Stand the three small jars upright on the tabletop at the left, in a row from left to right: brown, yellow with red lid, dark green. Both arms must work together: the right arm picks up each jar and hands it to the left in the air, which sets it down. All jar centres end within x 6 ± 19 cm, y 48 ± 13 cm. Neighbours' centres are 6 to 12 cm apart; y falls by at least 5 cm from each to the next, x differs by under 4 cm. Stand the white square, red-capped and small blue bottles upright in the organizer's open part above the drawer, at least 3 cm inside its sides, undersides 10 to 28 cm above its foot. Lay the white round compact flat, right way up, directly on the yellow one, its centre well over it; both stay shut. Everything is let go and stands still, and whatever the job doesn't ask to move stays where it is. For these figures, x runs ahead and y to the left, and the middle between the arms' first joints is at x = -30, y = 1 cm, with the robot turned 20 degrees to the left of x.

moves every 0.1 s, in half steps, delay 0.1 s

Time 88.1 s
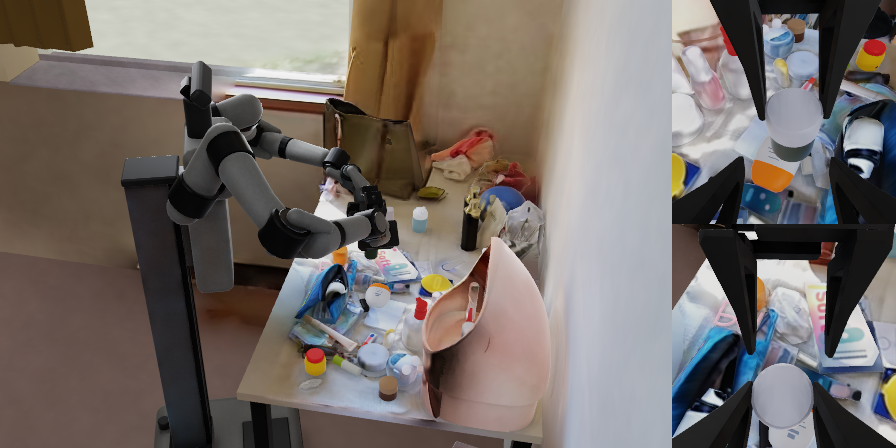C534 R519778638488570570599500517037e472704541 L519781644513547413401500485054e431745723

R510494499
R510494499
R506496501
R504498501
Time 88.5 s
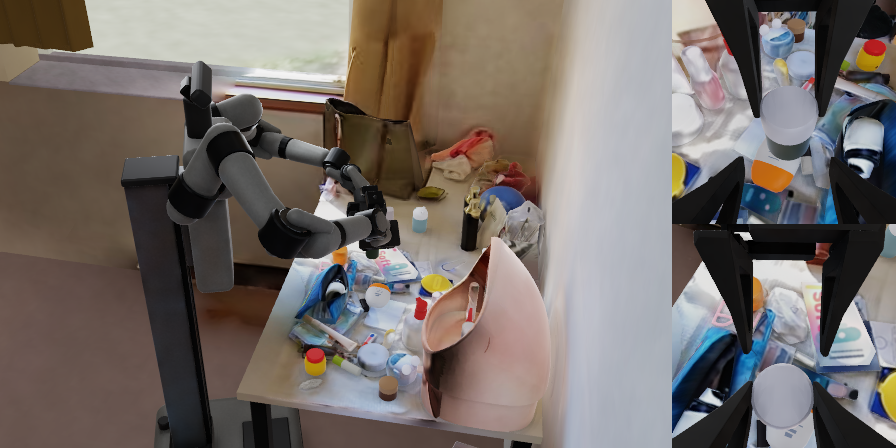C534 R519778637488570570599500517037e472704541 L519781644513547413401500485054e431745723

hold
hold
hold
hold
